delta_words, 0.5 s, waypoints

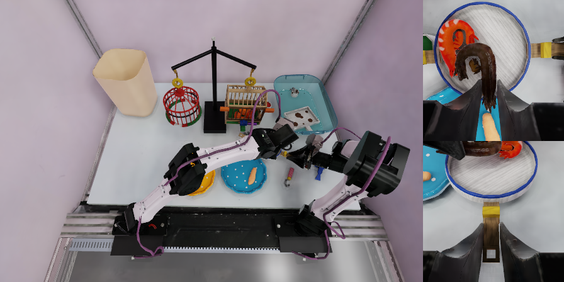R 313 793 395, -84 26 48, 50 0 87, 17. L 215 758 411, 34 74 58, 82 6 -56, 16. Camera 849, -2 86 51, 100 3 0

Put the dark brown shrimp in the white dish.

R right 0 tipaway 0 close 17 L right 32 down 6 away 9 tipaway 2 cw 6 tipright 4 close 16
